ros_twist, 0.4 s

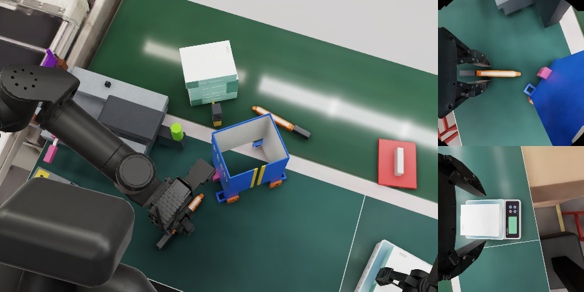R 233 -575 97, 0 0 -100, 19 98 0, 108. L 225 -48 14, -1 0 -100, -31 -95 0, 41. Camera 51 -217 1200, 32 11 -94, 34 -94 0

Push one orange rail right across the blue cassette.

right_twist: {linear: {x: 0.000, y: -0.001, z: 0.006}, angular: {x: 0.00, y: 0.00, z: 0.00}}
right_gripper: {position: 0.108}
left_twist: {linear: {x: 0.000, y: 0.000, z: 0.000}, angular: {x: 0.00, y: 0.00, z: 0.00}}
left_gripper: {position: 0.041}
